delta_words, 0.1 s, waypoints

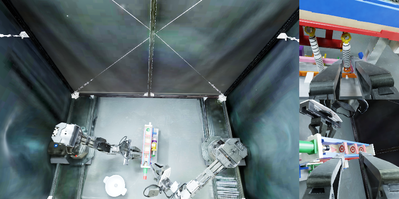R 37 969 103, -62 36 70, 15 -82 56, 22. L -17 1115 177, 98 14 -11, -9 -15 -99, 10. Camera 1244, 2 89 45, 100 -2 0

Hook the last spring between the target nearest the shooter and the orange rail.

R right 0 tipaway 0 close 1 L right 2 tipaway 0 close 10
